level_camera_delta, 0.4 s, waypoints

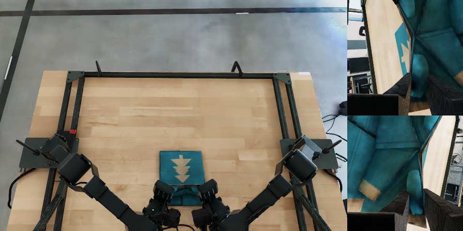R 111 971 169, -45 53 72, -24 -84 48, 14. L 1 967 164, 44 53 72, -20 85 -49, 14. Camera 1051, 2 91 42, 100 -2 0

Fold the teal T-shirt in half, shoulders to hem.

R500503505469505515525 L500502506470495484525
